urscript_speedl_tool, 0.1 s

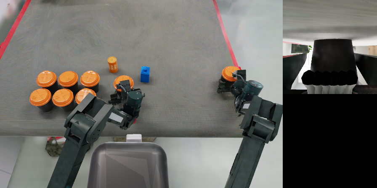R 467 813 624, -9 35 93, -100 -1 -9, 87. L -72 795 546, -24 36 90, -97 -1 -26, 67. Camera 842, 1 84 55, 100 -2 0

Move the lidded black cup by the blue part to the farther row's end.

speedl(in_tool([0.003, -0.002, -0.004, 0.00, 0.00, 0.00]), a=5) # right
rq_move(1) # right
speedl(in_tool([-0.053, 0.084, 0.158, -0.86, -0.02, -0.35]), a=5) # left
rq_move(93) # left
